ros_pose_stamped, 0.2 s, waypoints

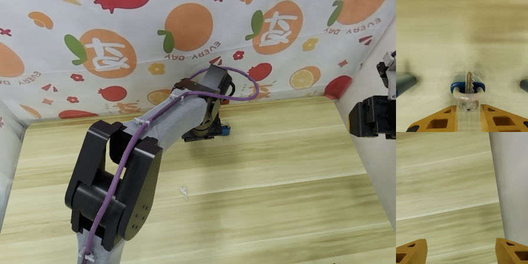R 265 -319 248, 41 -6 -91, -15 -99 0, 54. L 415 -7 42, 32 1 -95, 4 -100 0, 15. Camera 1 39 695, 54 -6 -84, -11 -99 0
right_pose: {position: {x: 0.2649, y: -0.3188, z: 0.2483}, orientation: {x: 0.975, y: -0.074, z: 0.211, w: 0.016}}
right_gripper: {position: 0.0539}
left_pose: {position: {x: 0.4153, y: -0.0072, z: 0.0422}, orientation: {x: -0.986, y: -0.019, z: -0.163, w: 0.001}}
left_gripper: {position: 0.0149}

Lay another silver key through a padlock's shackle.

right_pose: {position: {x: 0.2651, y: -0.3190, z: 0.2483}, orientation: {x: 0.974, y: -0.073, z: 0.214, w: 0.017}}
right_gripper: {position: 0.0541}
left_pose: {position: {x: 0.4184, y: -0.0062, z: 0.0421}, orientation: {x: -0.986, y: -0.020, z: -0.163, w: 0.000}}
left_gripper: {position: 0.0107}
